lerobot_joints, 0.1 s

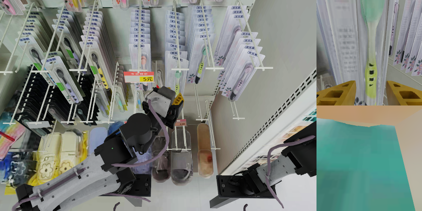R joints -65 91 94 -60 -47 -47, 270 -508 789, 83 -1 -56, -3 -100 -2, 94. L joints -57 31 33 -2 -26 0, 204 51 813, 86 -51 0, -51 -86 0, 31. Camera -151 80 1371, 49 2 -87, 1 -100 -2
{"right_j1.pos": -64.5, "right_j2.pos": 90.7, "right_j3.pos": 93.9, "right_j4.pos": -60.2, "right_j5.pos": -47.4, "right_j6.pos": -47.4, "right_grip.pos": 100, "left_j1.pos": -57.2, "left_j2.pos": 31.3, "left_j3.pos": 33.1, "left_j4.pos": -2.1, "left_j5.pos": -26.1, "left_j6.pos": -0.4, "left_grip.pos": 32}

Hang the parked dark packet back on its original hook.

{"right_j1.pos": -64.5, "right_j2.pos": 90.7, "right_j3.pos": 93.9, "right_j4.pos": -60.2, "right_j5.pos": -47.4, "right_j6.pos": -47.4, "right_grip.pos": 100, "left_j1.pos": -56.3, "left_j2.pos": 34.0, "left_j3.pos": 33.0, "left_j4.pos": 0.2, "left_j5.pos": -25.8, "left_j6.pos": 0.1, "left_grip.pos": 33}
